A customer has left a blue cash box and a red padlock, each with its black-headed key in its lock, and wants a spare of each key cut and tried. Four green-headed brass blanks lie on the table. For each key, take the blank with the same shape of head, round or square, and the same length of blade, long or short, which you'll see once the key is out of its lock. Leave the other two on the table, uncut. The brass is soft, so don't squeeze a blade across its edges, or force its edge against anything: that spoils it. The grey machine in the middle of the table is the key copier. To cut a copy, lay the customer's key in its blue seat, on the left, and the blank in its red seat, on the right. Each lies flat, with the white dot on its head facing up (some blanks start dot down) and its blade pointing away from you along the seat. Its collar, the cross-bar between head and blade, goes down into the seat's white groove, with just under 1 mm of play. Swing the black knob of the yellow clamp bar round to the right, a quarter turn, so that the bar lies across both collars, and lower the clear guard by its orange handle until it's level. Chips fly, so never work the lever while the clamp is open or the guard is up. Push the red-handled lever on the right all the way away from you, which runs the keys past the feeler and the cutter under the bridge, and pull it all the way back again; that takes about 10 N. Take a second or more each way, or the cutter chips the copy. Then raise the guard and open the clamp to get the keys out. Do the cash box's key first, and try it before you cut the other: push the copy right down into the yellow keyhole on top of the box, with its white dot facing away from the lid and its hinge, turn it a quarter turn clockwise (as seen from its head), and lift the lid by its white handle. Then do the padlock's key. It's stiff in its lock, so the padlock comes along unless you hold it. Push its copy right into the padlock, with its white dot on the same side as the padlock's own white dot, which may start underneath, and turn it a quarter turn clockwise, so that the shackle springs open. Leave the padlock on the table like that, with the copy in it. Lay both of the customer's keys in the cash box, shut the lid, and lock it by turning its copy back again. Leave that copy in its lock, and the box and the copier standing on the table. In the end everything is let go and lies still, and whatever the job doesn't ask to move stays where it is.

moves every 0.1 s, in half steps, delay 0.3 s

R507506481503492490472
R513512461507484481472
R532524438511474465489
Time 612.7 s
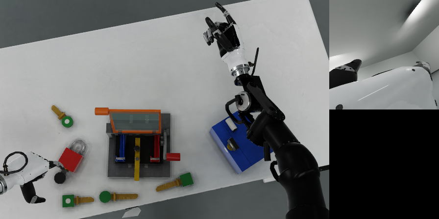C575 R534755386444442559529553580089e580737279 L426779273548577459545518587084e398693214

R541530419514466453500
R550532414515462447500
R550530414515460445500
R547526415517458444500
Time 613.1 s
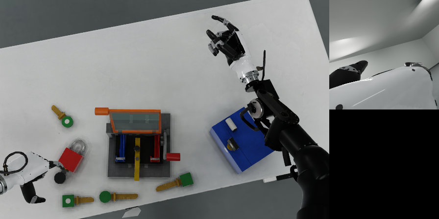C575 R535758376425451545524543587063e592735277 L426779273548577459545518587084e398693214

R543522419517458446500
R540520423517458446500
R538518422517458446500
R536516424517458446500e541446479
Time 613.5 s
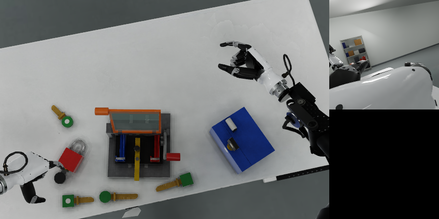C575 R542765357402483513508526596063e609725273 L426779273548577459545518587084e398693214

R534516422519458448500e537448477
R537516420519458448500
R535520418517458446500
R533518416517458448500
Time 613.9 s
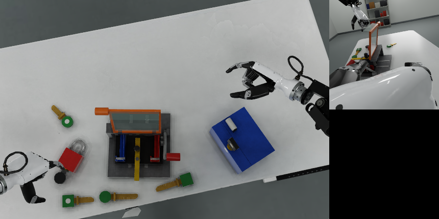C575 R549771339405524480484515597063e617713270 L426779273548577459545518587084e398693214

R534520410517458448500
R523528414516464458500
R508532420512472467500
R493534445504486482500
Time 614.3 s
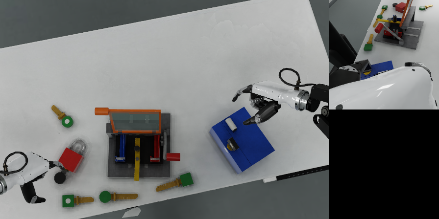C575 R556777320432561459459516590063e622703266 L426779273548577459545518587084e398693214

R482530469501496496500
R488520486
R495508491
hold
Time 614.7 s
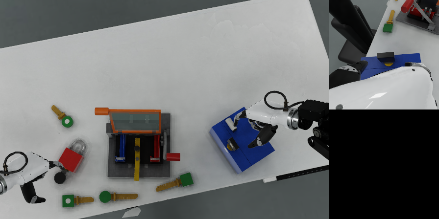C575 R557784307453575454449519584063e625699262 L426779273548577459545518587084e398693214

hold
R492508497
R485518492
R482522486
R482524484
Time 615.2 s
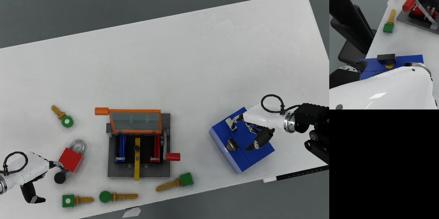C575 R556786306453575454449519584063e624700263 L426779273548577459545518587084e398693214

R485520488
R489516489
R495508495
R498502498
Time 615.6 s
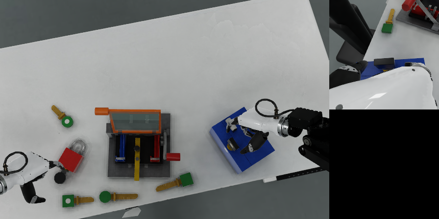C575 R553790304453575454448519584063e623702264 L426779273548577459545518587084e398693214

hold
hold
R500500500502500500460
R500500500502500500460
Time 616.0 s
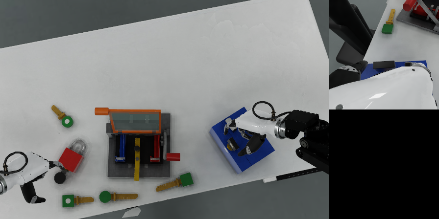C575 R552791303453575454448519583063e623703265 L426779273548577459545518587084e398693214

R502500498500500500464
R502500498500500500470
R502500498500500500470
R502502498500500500470
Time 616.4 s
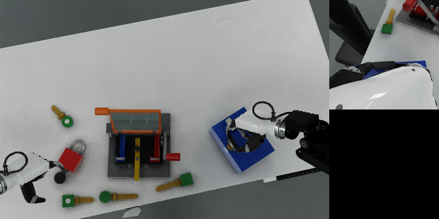C575 R551791303453575454448518584035e623703265 L426779273548577459545518587084e398693214

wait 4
R500492500 L509492505507494495472
R500482500 L519484511516486488472
R500470500 L530472516527474481488
R500464500 L538466519534466474500
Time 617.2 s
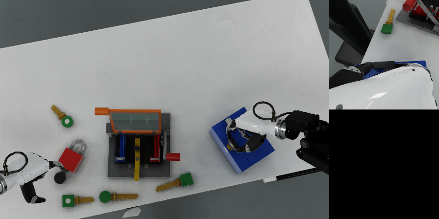C575 R552791303453575454448518584035e623702264 L427779274549577460545517588077e398693213

R498460500 L544462518536462470500
R498460502 L546462516538460469500
R498458502 L550460519541460467500
R498458502 L550464519539460467500
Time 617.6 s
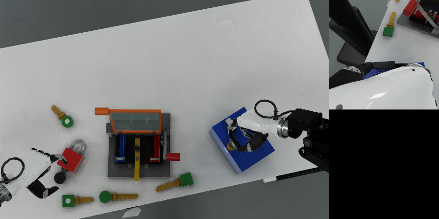C575 R552786303453576454448518584035e624700263 L434771279566574489528490596058e397692206

R496458501 L558466520539462465500
R496458501 L564468518537464464500
R494454501 L557494511531460464500e561702389
R489448505503500504490 L555502515527456463500e589708403
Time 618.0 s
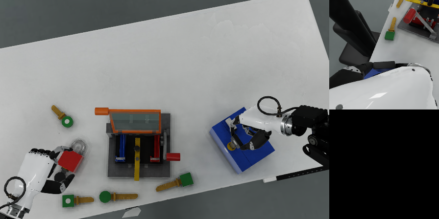C575 R552778303453575454448519584035e626696260 L443760286578555530496456590058e397700201

R451454504510500515490 L541518513514464472500e588664431
R415462501515500524490 L539538507497482479500e566598470
R388472492516498530490 L523518509497496492500
R380478488518498533490 L507504505
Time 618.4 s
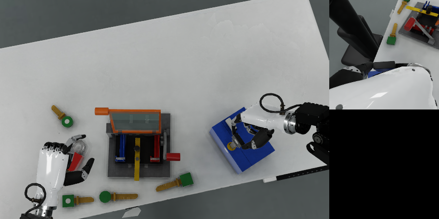C575 R550770302452575455448517584035e627694258 L454754292578533554474439575058e404725191

R377484484516498532490 Le520518482
R377484484516498534490 Le525522477
R375484484516498534490 L507510495
R375486482516498534490 L502504496
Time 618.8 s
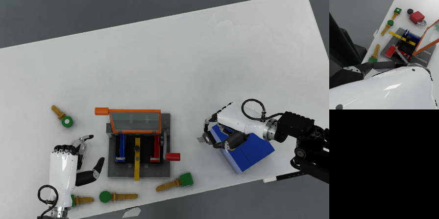C575 R529765302436569465448495585035e624698263 L458757294577529557467442574058e411736187

R373484482518498535490 L496498501
R373484482516498534490 Le531524476
R373484482515498536490 Le538530473
R373482483516498534490 L507510493
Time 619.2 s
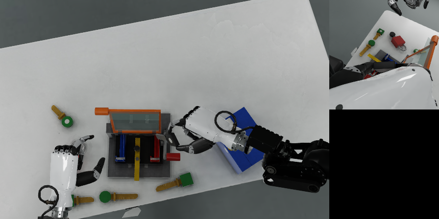C575 R505762300422556473452472583035e614710272 L458758293577528557466442574058e414739185

R389486484512498530490e420598498
R403484485511498526490e430592481 L496498501
R433494489504500519490 L496498501e530520484
R447488491504500517490 Le533522482
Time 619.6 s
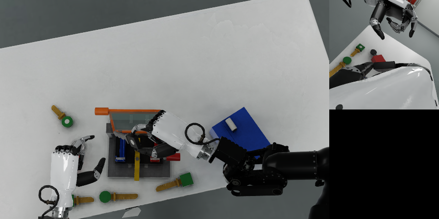C575 R479759298410538479461448576035e597728278 L459758293577528557466443575058e418742182

R472488498503500510490 L504504497
R488490498e493518489
R498492504e501512490
R498494502
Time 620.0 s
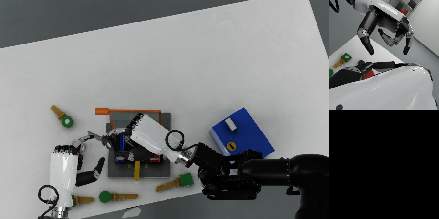C575 R469759296407531480466443574035e588738276 L459758293577529557466443575058e421744181

R498494502
R498494502
R498494502
R500496502
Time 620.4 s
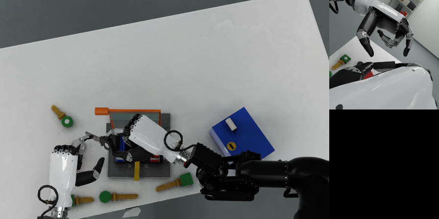C575 R469758296407530480466443575035e588740275 L458758293577529557466443574058e421744180

hold
hold
hold
hold
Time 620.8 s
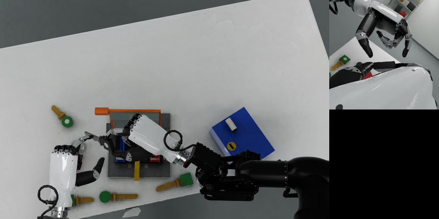C575 R468758296406529480466442574035e587740275 L458758293577529557466442574058e422744180

L509504507
L519508512
L520508517500498500500
L518506518
L516506516e527522508
L513504512e528520506
